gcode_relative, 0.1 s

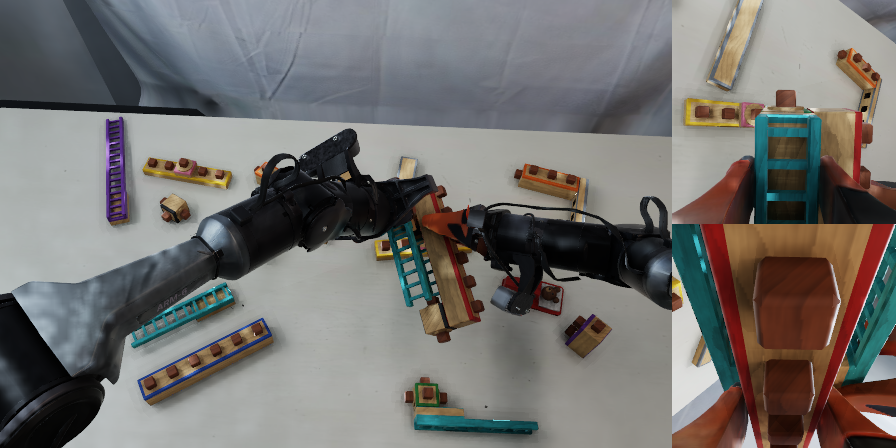R 376 -133 179, 38 83 -40, -27 52 81, 31. L 389 -66 197, 51 -47 -72, 10 -80 59, 31. Camera -7 -9 758, 55 3 -83, 5 -100 0

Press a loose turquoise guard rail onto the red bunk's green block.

T1 G91 G1 X0.3 Y-0.5 Z-0.3 A0.0 B0.0 C0.0 S0.0
T2 G91 G1 X0.0 Y-0.5 Z-0.2 A0.0 B0.0 C0.0 S0.0
